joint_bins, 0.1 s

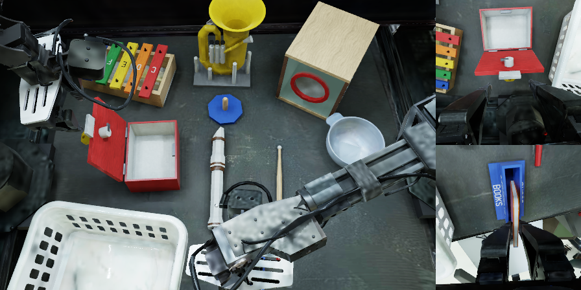R joints 22 34 -25 6 86 122, -218 -20 109, -5 -13 -99, -15 -98 13, 7. L joints 15 -36 36 -2 74 12, 52 253 219, 2 -27 -96, -100 -4 -1, 55. Camera -296 21 770, 45 -1 -89, -2 -100 -1

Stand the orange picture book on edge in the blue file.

128 128 128 128 127 129 0 128 128 128 128 128 128 236
